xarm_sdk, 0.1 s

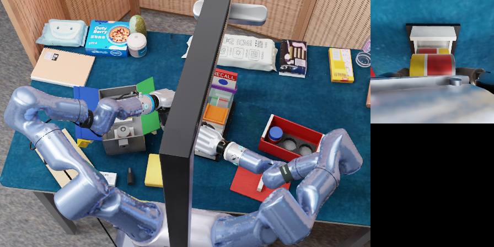R 359 -22 99, 42 -7 -91, 15 99 0, 59, tips -23 66 137, -29 143 136, -29 83 76, -47 87 73, -63 88 64. L 356 86 183, -49 -46 -74, 83 -50 -24, 59, tips 33 70 137, 38 147 134, 36 85 76, 53 87 71, 71 91 66. Camera -339 -48 1463, 48 7 -87, 15 -99 0
right.set_servo_cartesian([358.6, -21.7, 99.0, -179.8, 25.0, 171.6])
right.set_gripper_position(509)
right.move_thumb(-23.1, 66.5, 136.7)
right.move_index(-29.1, 143.2, 136.0)
right.move_middle(-29.3, 83.4, 76.4)
right.move_ring(-47.2, 86.7, 73.1)
right.move_little(-63.5, 88.0, 64.3)
left.set_servo_cartesian([356.2, 86.2, 182.7, -162.0, 38.6, 70.3])
left.set_gripper_position(508)
left.move_thumb(33.2, 70.4, 136.8)
left.move_index(38.2, 147.4, 134.2)
left.move_middle(35.8, 84.6, 76.3)
left.move_ring(53.0, 86.9, 71.3)
left.move_little(70.5, 91.0, 65.7)

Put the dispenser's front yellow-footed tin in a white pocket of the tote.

right.set_servo_cartesian([359.4, -21.5, 106.9, -180.1, 25.0, 171.3])
right.set_gripper_position(254)
right.move_thumb(-23.1, 65.8, 136.8)
right.move_index(-29.1, 143.7, 136.0)
right.move_middle(-29.3, 83.4, 76.3)
right.move_ring(-47.1, 86.7, 73.0)
left.set_servo_cartesian([356.4, 86.3, 182.6, -162.0, 38.6, 70.4])
left.set_gripper_position(560)
left.move_thumb(33.1, 71.0, 136.7)
left.move_index(38.2, 146.8, 134.2)
